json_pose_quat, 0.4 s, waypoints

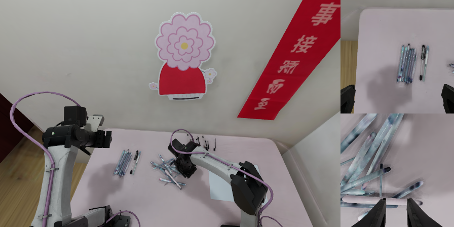R 245 -29 79, -2 1 -100, -66 -75 0, 21. L 276 361 312, 48 3 -88, 4 -100 -1, 90. Camera -45 42 896, 65 3 -76, 7 -100 3
{"right": {"position": [0.245, -0.029, 0.079], "rotation": [0.003, -0.935, 0.355, 0.010], "gripper": 0.021}, "left": {"position": [0.276, 0.361, 0.312], "rotation": [0.009, -0.968, -0.016, -0.248], "gripper": 0.090}}

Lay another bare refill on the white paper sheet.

{"right": {"position": [0.243, -0.011, 0.076], "rotation": [-0.005, -0.921, 0.390, 0.007]}}
